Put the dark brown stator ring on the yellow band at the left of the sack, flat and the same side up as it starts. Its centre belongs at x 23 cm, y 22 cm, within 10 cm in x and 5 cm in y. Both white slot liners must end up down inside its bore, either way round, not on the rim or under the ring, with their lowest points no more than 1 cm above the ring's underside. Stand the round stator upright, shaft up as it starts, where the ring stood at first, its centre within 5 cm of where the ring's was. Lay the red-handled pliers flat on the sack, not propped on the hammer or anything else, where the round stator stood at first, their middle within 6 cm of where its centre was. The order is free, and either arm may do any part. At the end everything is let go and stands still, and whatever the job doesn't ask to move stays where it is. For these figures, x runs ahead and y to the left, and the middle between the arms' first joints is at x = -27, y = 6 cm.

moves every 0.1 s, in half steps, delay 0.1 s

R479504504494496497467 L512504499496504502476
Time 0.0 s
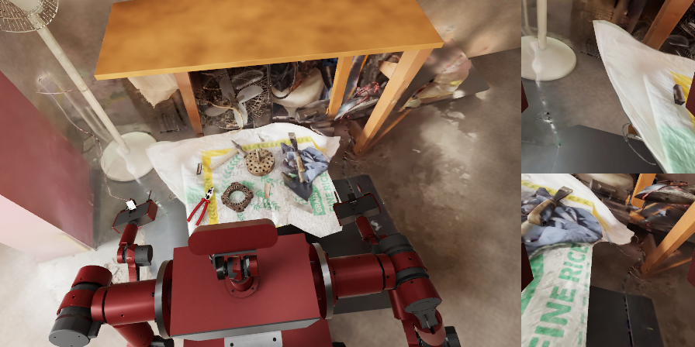C559 R586774396490536593594472520092e623771259 L373773391491536593593469521092e395784255

R453506505490492497466 L524508502493510505476
R420510512483488494490 L540514502487516509494
R396514515477484492500 L554518500483522512500
R383510520475482491500 L566520499478528516500
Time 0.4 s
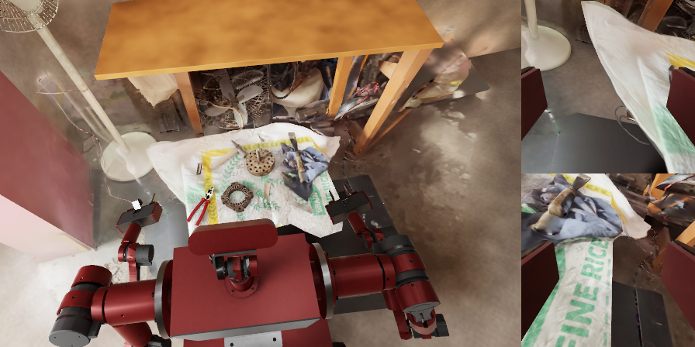C559 R575777398486546587591472529060e617777270 L380777391498544590595474515069e392785258

R379512520475482489500 L576524500476530518500
R377510521475482491500 L580526500476532516500
R377512519473482491500 L580526500474532515500e466502575
R377510519473482491500 L578526500474532517500
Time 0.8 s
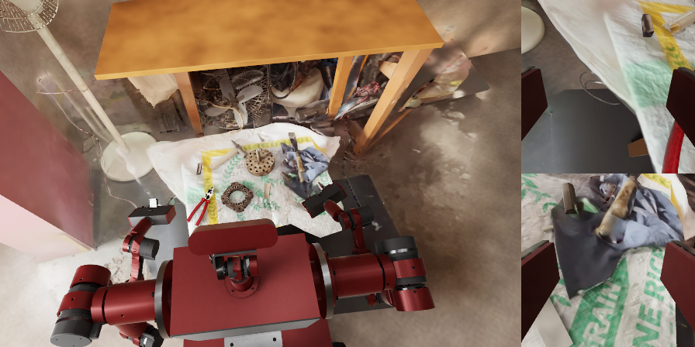C559 R550781402479565573584474547060e597784297 L397782389511560579599486496069e386786270

R377510519473480491500 L579526498476532518500
R377510519475480489500 L577524498476530518500
R380512518475482489500 L576524500476532518500
R380510518473482491500 L564520501478528514500
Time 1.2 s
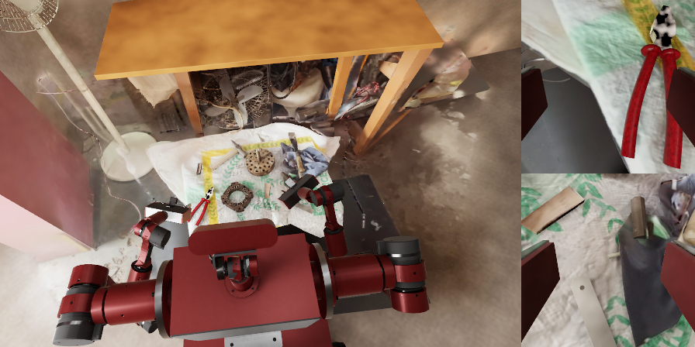C559 R524785406476580554575480563060e575781321 L414789388519577561597496475069e384785287

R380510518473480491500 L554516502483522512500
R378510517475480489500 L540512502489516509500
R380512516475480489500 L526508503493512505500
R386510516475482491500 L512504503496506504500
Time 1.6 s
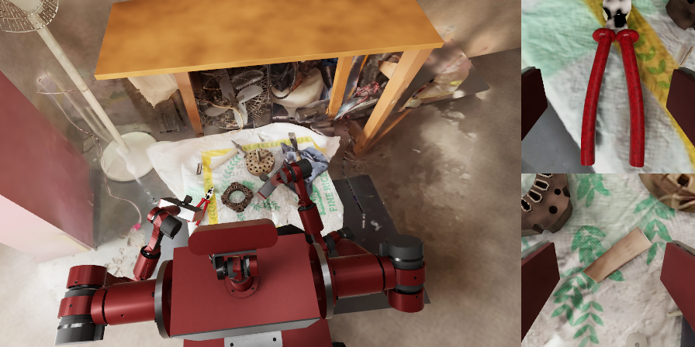C559 R499790410476592532565491575060e556770337 L425792387522585548592499461069e386783299

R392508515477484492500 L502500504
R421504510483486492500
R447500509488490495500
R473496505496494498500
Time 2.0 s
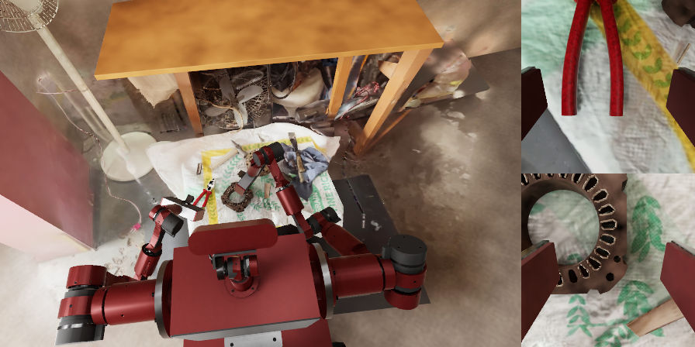C559 R480793412479597513557501583060e542756348 L426793388522586547591499459069e387783301

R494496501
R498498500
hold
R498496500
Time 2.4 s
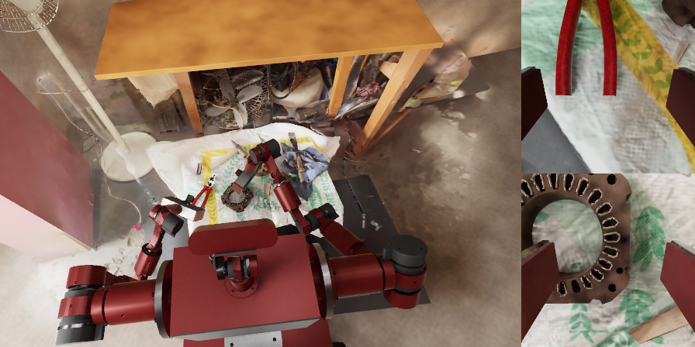C559 R478792413479597512555502583060e540753350 L426793388522586547591499459069e387783301

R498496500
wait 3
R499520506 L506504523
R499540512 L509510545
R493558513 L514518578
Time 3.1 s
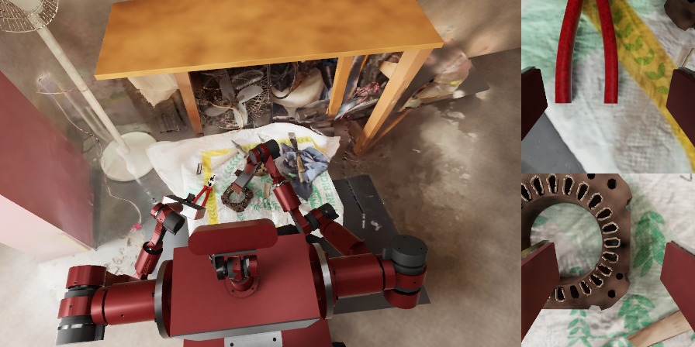C559 R477794413479597512555501584060e540753350 L427794391522586547591499459069e387782304

R489568513 L520528603
R491552507 L521540591
R496532504 L521552569500502500500
R498514502 L514542540
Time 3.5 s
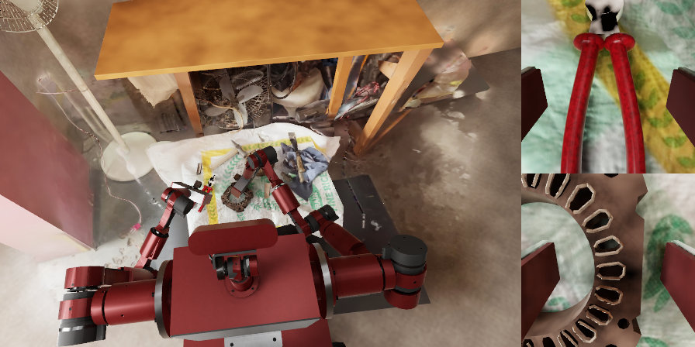C559 R475806415479597512555502584060e540754349 L431801410522586547591500459069e389778313

L506526521
L503514508
hold
hold
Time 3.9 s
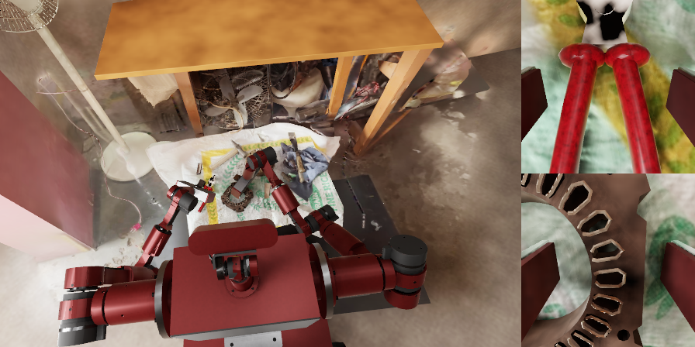C559 R475807415479597512555502584060e540754349 L432807414522586546591499458069e389778315

hold
R500500500500498500460 L500500500500500500460
R500500500500498500460 L500500500500500500460
R500500500500500500466 L500500500500500500460
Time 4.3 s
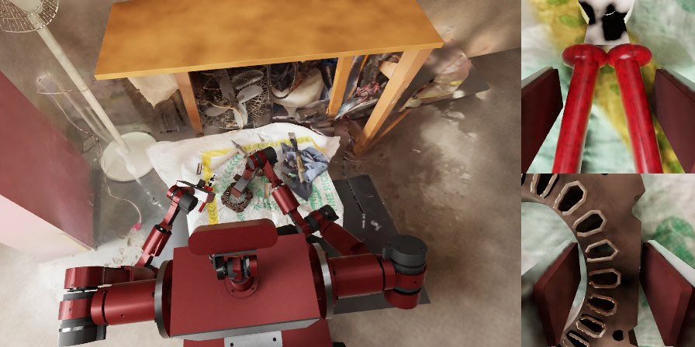C559 R475807416479597512554501584033e540754349 L432807414522586546591500458051e389778315

R500500500500502500470 L500500500500500500460
R500500500500500500470 L500500500500500500460
R500500500500500500470
R500484500 L500476500
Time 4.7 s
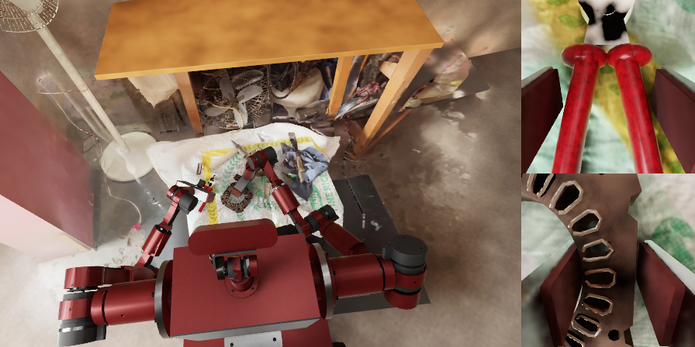C559 R475807416479597512554501584031e540754349 L432807414522586546591500458051e389777315

R498468500 L500454500
R489464493500504500490 L496436516
R477458492500510500490 L491424529
R458472482500528500490 L481446562
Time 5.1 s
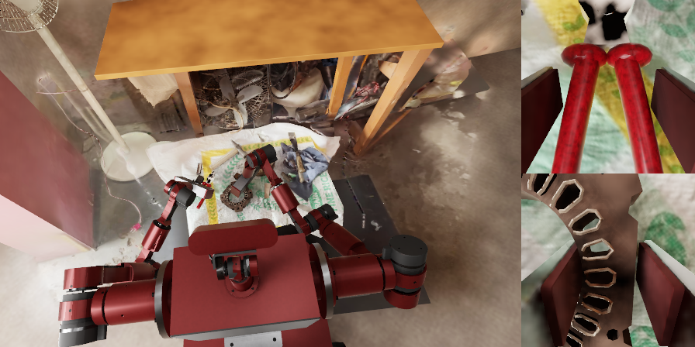C559 R475803414481597512557501582031e538753349 L432797415522587545591499457051e390774321

R442486474502544500490 L473472590
R435494467502548500490 L466486599
R433496467500550502490 L465494605
R433498469500548502490 L473494582
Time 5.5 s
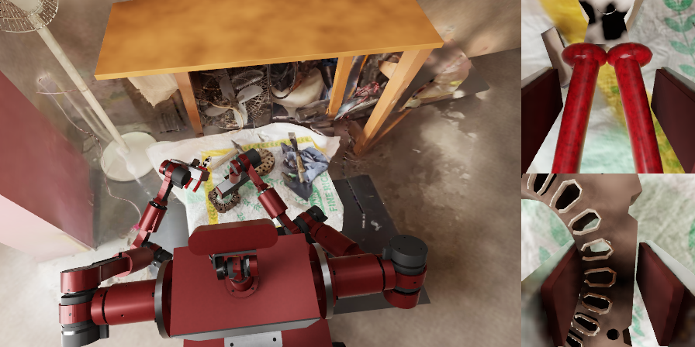C559 R463800409487597518582500558031e528748344 L426791434522586546591499458051e388766334

R435498469500548500490 L482494554
R448512475500534500490 L491498525
R460524482502518500490 L497496506
R479528492502508500490
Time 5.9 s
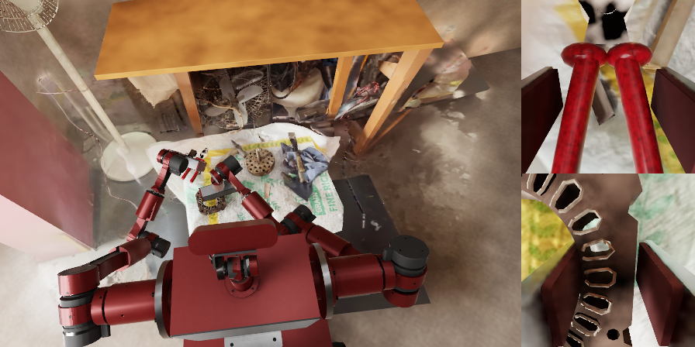C559 R451802403493597521595500530031e519741340 L423792443522586546591499458051e386760341

R490526497
R498522500
R500518500
R500510502e495496493
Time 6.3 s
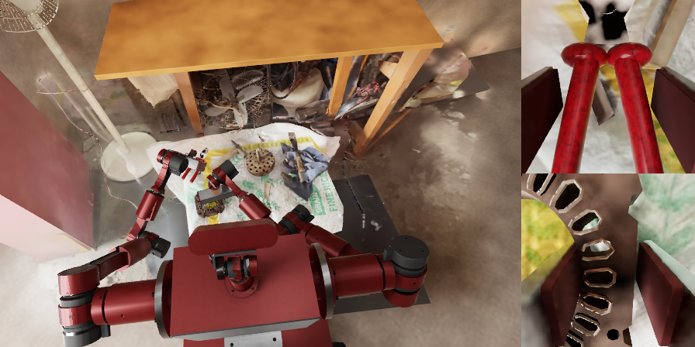C559 R449807402493597522596500528031e517740340 L423792443522586546591499458051e386760341

R498502502e492494495
hold
hold
hold
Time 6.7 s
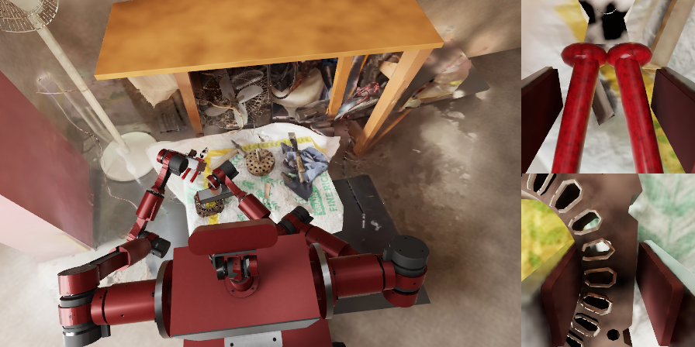C559 R448807403493597523596501528031e517739339 L423791443522586546591499458051e386760341

R500500500500500500515
R500498500500500500515
R501478494500500500507
R503460490
R516444484
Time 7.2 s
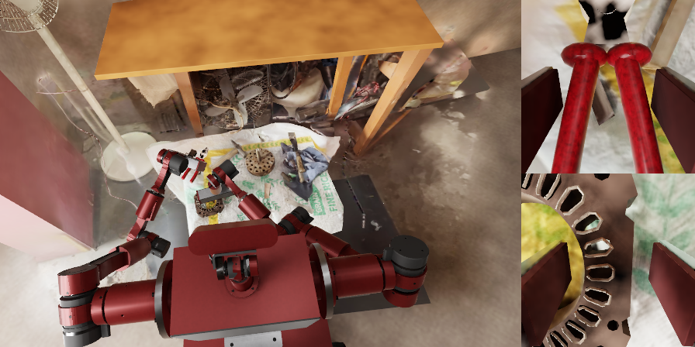C559 R449804402492597523596501528046e517740338 L423791444522586546591499458051e386760341

R525434476
R553458471494508499500
R582484468490512499500
R600496466488514499500
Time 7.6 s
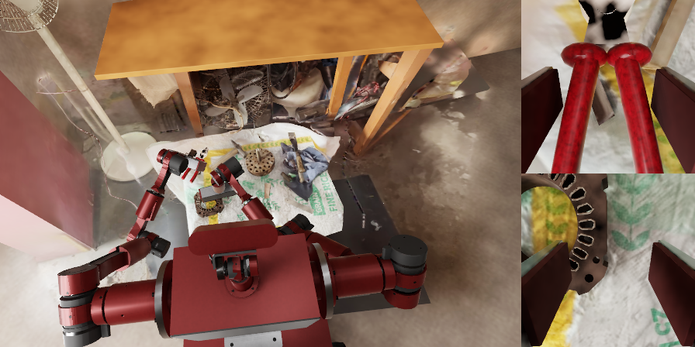C559 R456793397492598521597502525046e518746333 L423791444522586546591499458051e386760341

R610502463488516499500
R612504463488516497500e534550467
R612502463488516497500e533542471
R613502461486518499500
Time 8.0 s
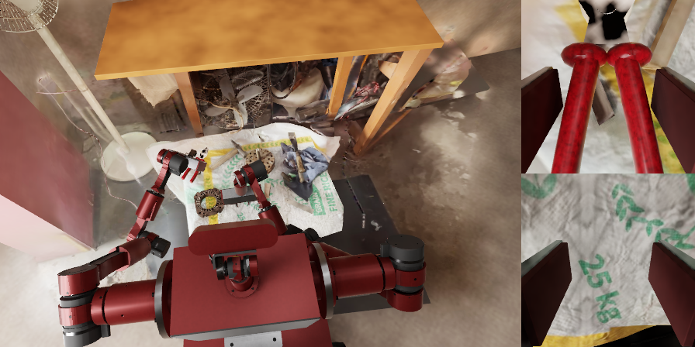C559 R480793389496599513599502513046e526757327 L423791444522586546591499458051e386760341

R612502463486518499500
R612502463488516499500
R614504464488516499500
R606512465492512499500
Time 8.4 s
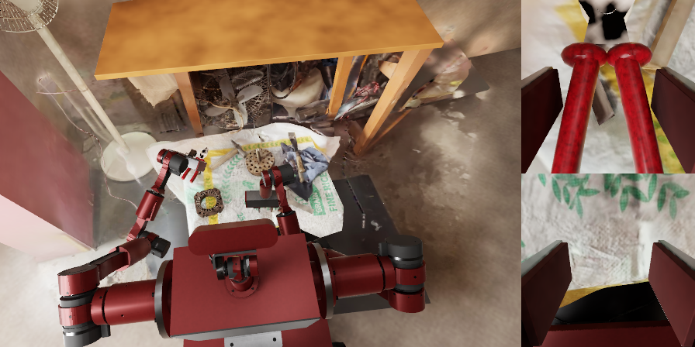C559 R505793381498600504600502500046e535765323 L423791444522586546591499458051e386760341

R600520468496506500500
R573520477
R548516485
R523510492
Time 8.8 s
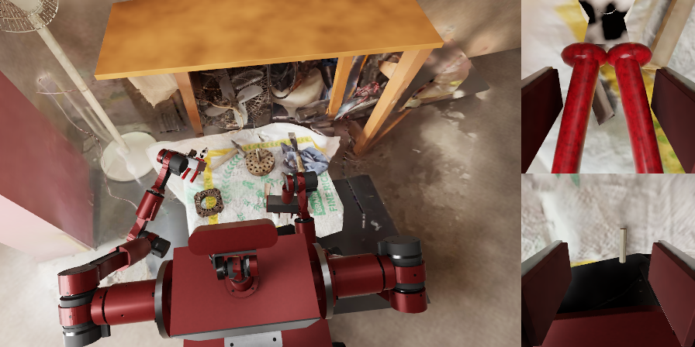C559 R523797376499600501600501496046e545772320 L423791444522586546591499458051e386760341

R504502496
hold
hold
R502516500500500500479
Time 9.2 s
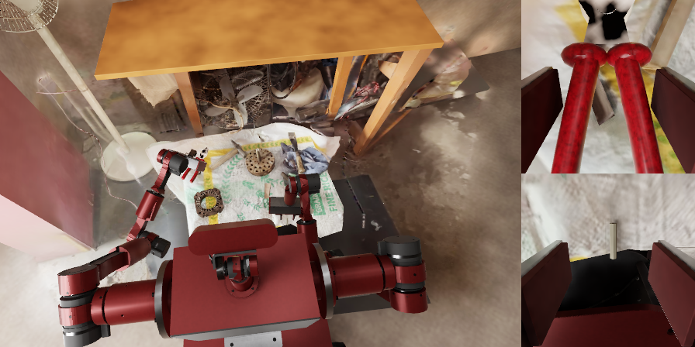C559 R525797375499600501600501496046e547774318 L423791444522586546591499458051e386760341

R506532503500500500479
R506540501498500500494
R502544500
R502532500
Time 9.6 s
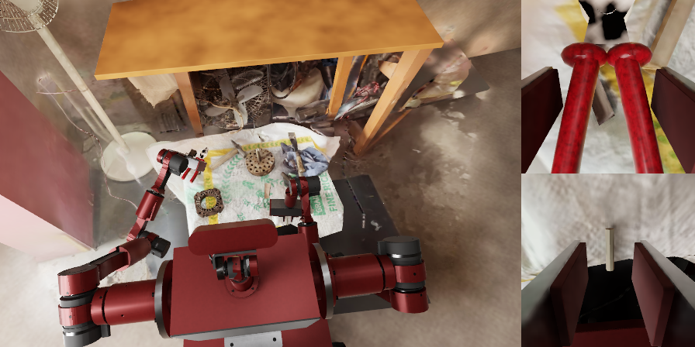C559 R525804375499600500600501496026e548775316 L423791444522586546591499458051e386760341

R502520498
R500510500
hold
hold
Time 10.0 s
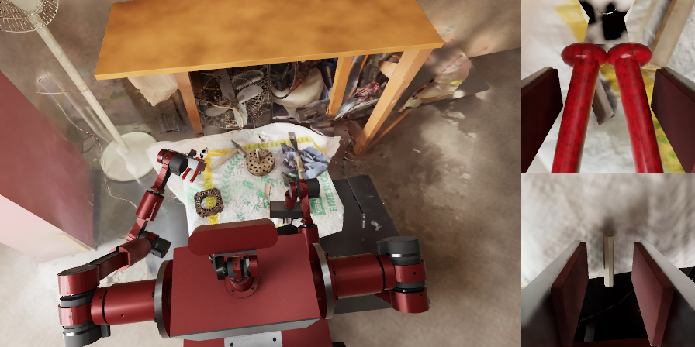C559 R526808375499600499600501496026e549776314 L423791444522586546591499458051e386760341

hold
R500502500
R500504500
R500506500
R500508500
R500506498
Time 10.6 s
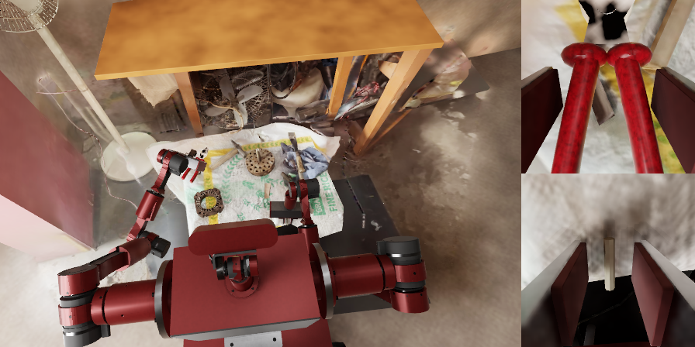C559 R526809375499600500600501496026e549776313 L423791444522586546591499458051e386760341

R500506500
R500500500
R500500500
R500502500
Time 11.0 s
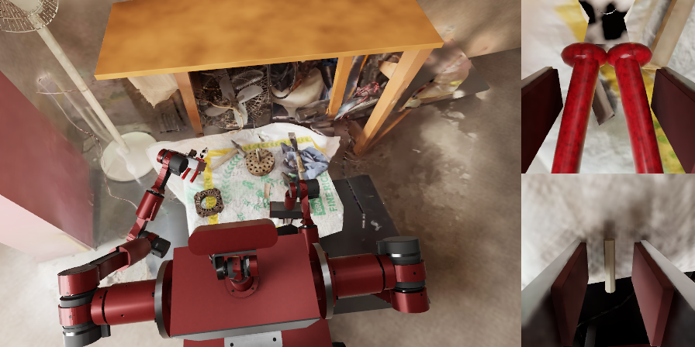C559 R525809375499600500600501495026e550776313 L423791444522586546591499458051e386760341

R500498500
R502496498
hold
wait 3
R500500500500500500475
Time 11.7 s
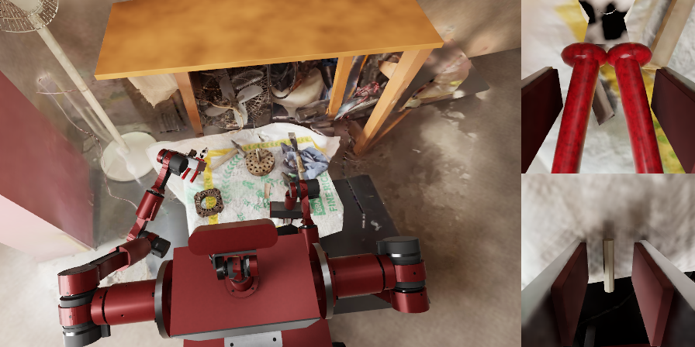C559 R526809375499600500600501496026e550776313 L423791444522586546591499458051e386760341

R500500500500500500475
hold
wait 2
R500478500
R498454500
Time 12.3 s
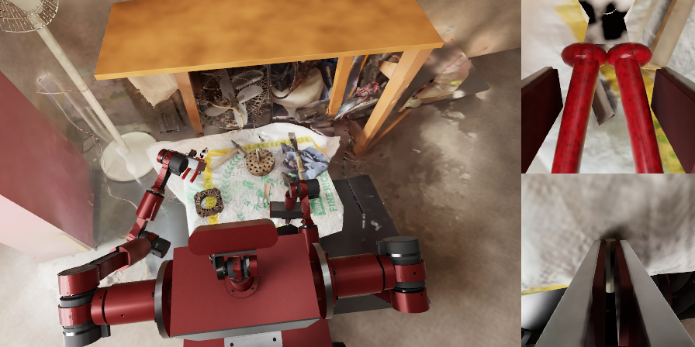C559 R526808375499600500600501496004e549776314 L423791444522586546591499458051e386760341

R477442508502498500497
R456436514504496502497
R421458522507490507497
R394482529511484509497
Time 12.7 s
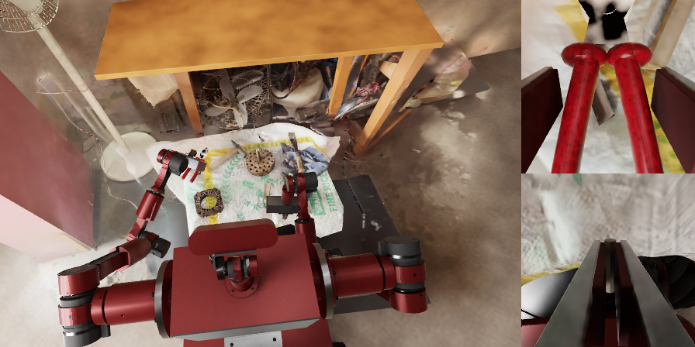C559 R520797377498600501600502498004e544772319 L423791444522586546591499458051e386760341

R382492530513482509497
R378496532513482511497
R378496530513482511497
R380496530513482509497
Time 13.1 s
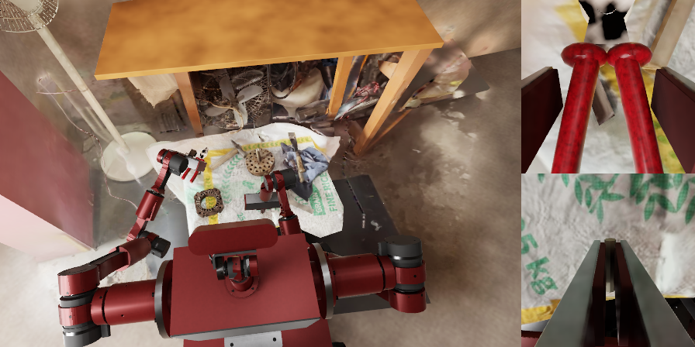C559 R495796383490599510599509512004e534766321 L423791444522586546591499458051e386760341

R378496532513482509497
R378496532513482511497
R378496530513480511497
R378498530511480509497
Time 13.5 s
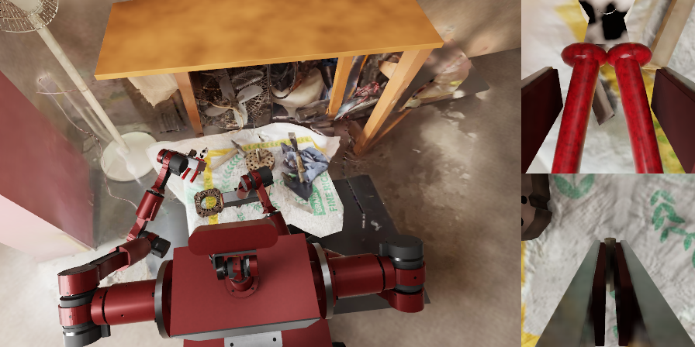C559 R468796390480596517595515527004e526759323 L423791444522586546591499458051e386760341

R384502530509486507497
R390508529508492505497
R420510520504496502497
R446508513
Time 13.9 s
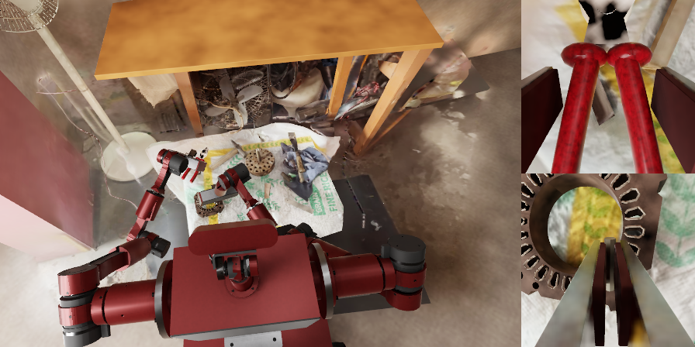C559 R444797397474594521591517537004e519749330 L423791444522586546591499458051e386760341

R473504507
R494498503
hold
hold
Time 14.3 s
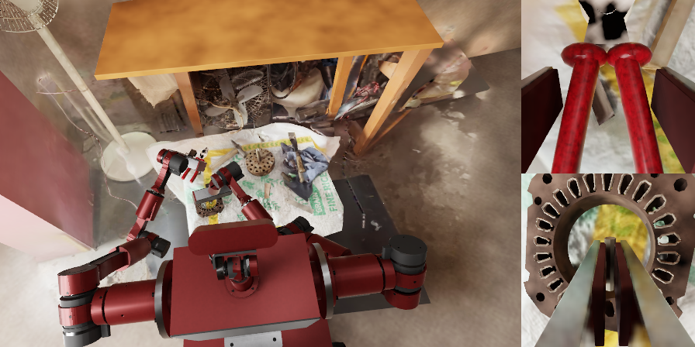C559 R439798398474594521591517537005e517745333 L423791444522586546591499458051e386760341

R492522503
R485546509
R487544509
R489534509
R493516505
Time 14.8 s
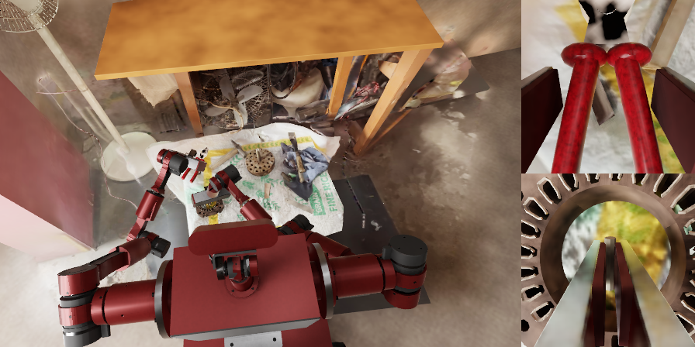C559 R436806399474594521591517537005e517743334 L423791444522586546591499458051e386760341

hold
hold
hold
R500500500500500500519
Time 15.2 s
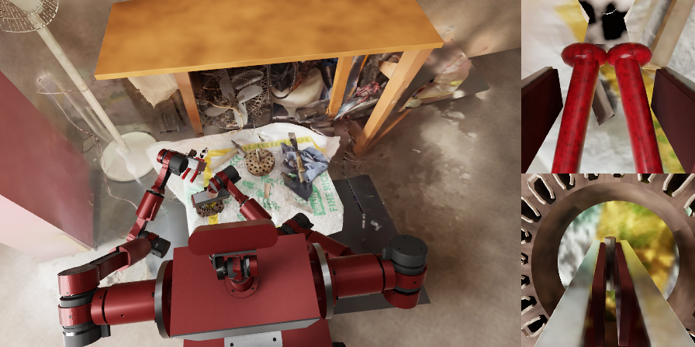C559 R436807399474594521591517537005e517743335 L423791444522586546591499458051e386760341

R500500500500500500519
R505480494500500500505
R511462491
R525448489
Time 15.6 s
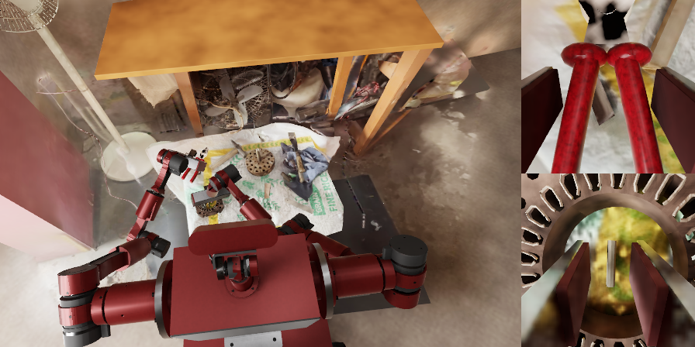C559 R436804399473594521591518537023e517743334 L423791444522586546591499458051e386760341

R537436488500502500500
R562458500494518499500
R585482513488532497500
R604496521486540495500
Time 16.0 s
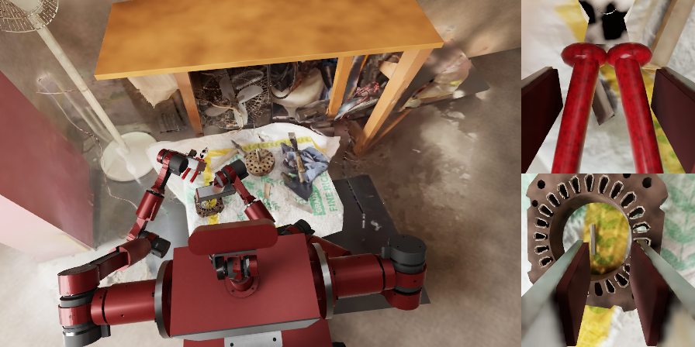C559 R447793398475595521594519528023e519747331 L423791444522586546591499458051e386760341

R612500524486544495500
R616502524485544492500
R616502524485544492500
R614502524486544495500
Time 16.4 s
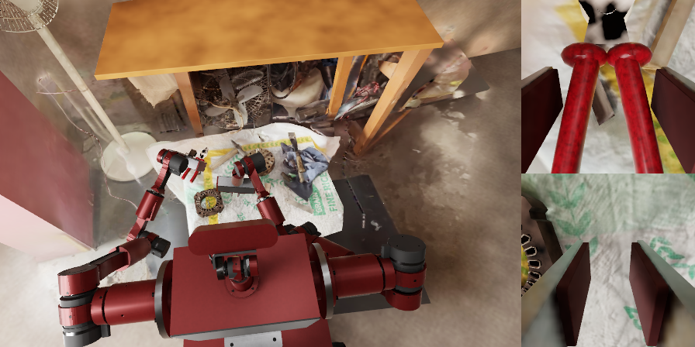C559 R471793403486598516599515494023e524751333 L423791444522586546591499458051e386760341

R614502524486544495500
R616500524484544494500
R616500524484546494500
R616502526487546493500
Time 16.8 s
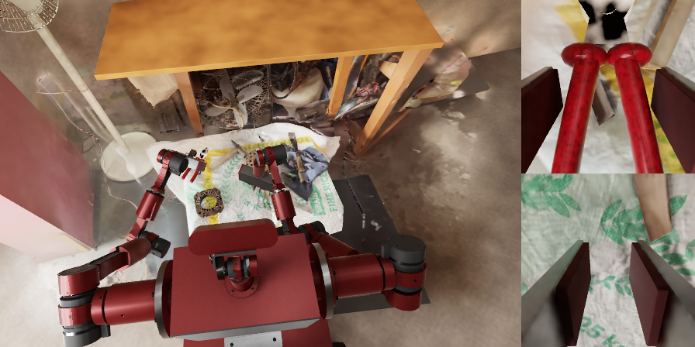C559 R496793408494600508591508459023e531754339 L423791444522586546591499458051e386760341

R614504524487544493500
R604518523490526497500
R598530522496508500500
R573526514
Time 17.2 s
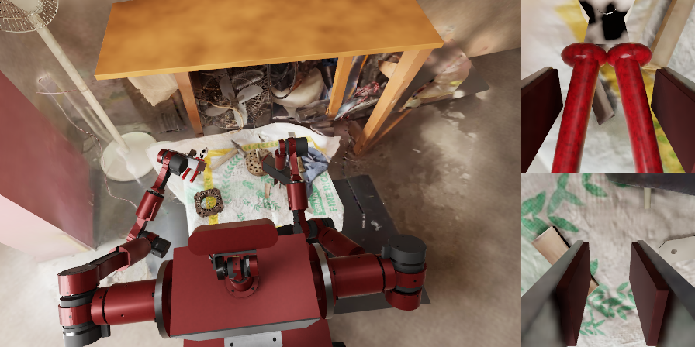C559 R520796414499600501578501437023e539755346 L423791444522586546591499458051e386760341

R547520509
R524510504
R506502501
hold
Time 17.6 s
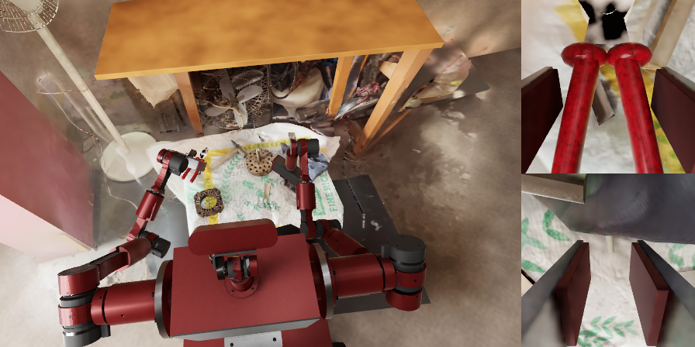C559 R528799415499600500577501436023e545758346 L423791444522586546591499458051e386760341

hold
R497520494500506500500
R491540487500510500500
R491540489500506500500
R497534494
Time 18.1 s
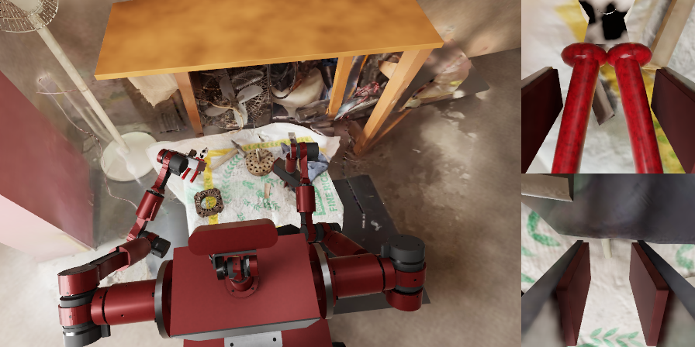C559 R528804414499600500574501433023e545760344 L423791444522586546591499458051e386760341

R500526498
R500518500
R500508500
hold
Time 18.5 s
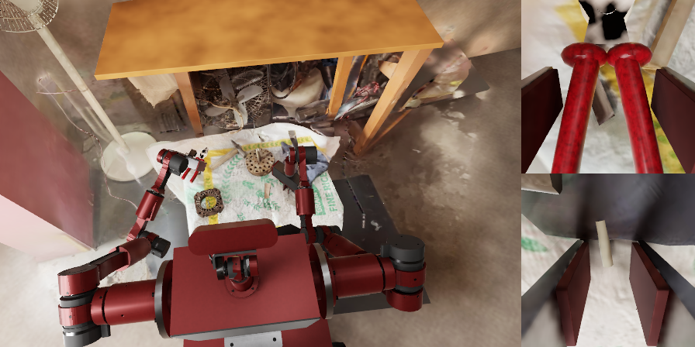C559 R528808413500600501574501433023e545761342 L423791444522586546591499458051e386760341

hold
hold
hold
R498500500500500500477
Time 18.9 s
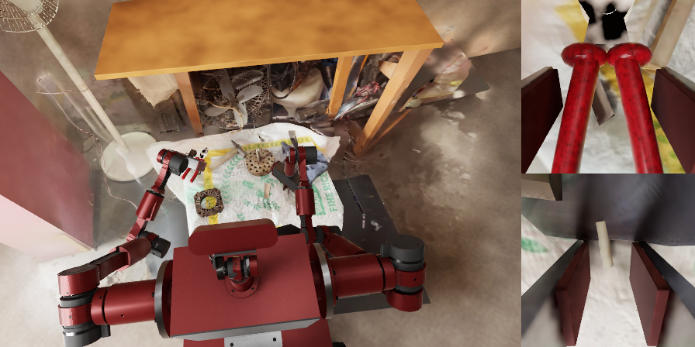C559 R528809413500600501574501432023e545761342 L423791444522586546591499458051e386760341

R498500500500500500477
R500500500500500500495
hold
R497480494
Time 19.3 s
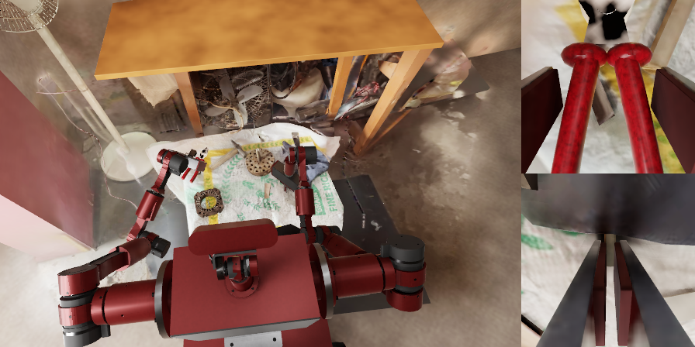C559 R527808414499600501574501433004e544761342 L423791444522586546591499458051e386760341

R493456491
R467444489502494500497
R443438484504486500497
R412458481510468503497
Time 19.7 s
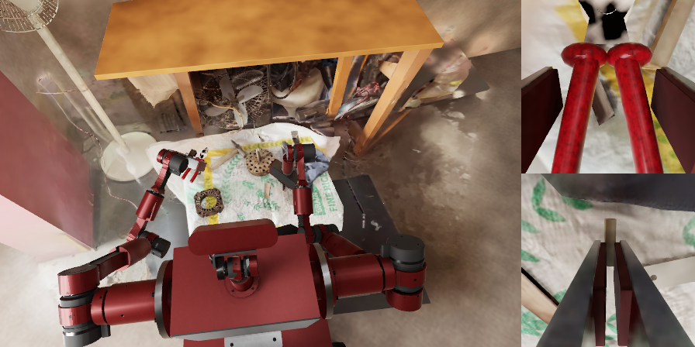C559 R523800411499600501576501435004e541759342 L423791444522586546591499458051e386760341

R387482480514454505497
R379492479516452506497
R377494479516452506497
R377496479516450506497
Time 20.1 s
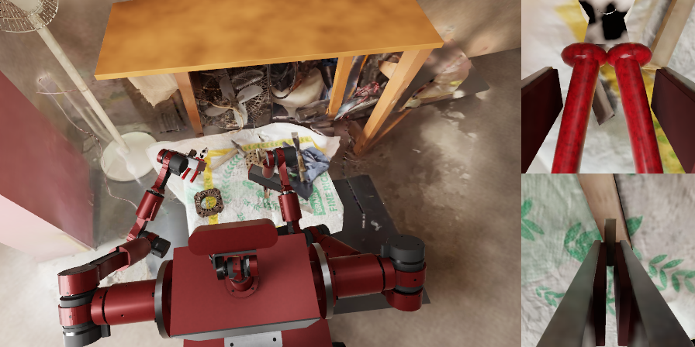C559 R499795407494599511593510463004e533757337 L423791444522586546591499458051e386760341

R377496481516450506497
R377494479516452506497
R377494479516452506497
R377496479516450506498
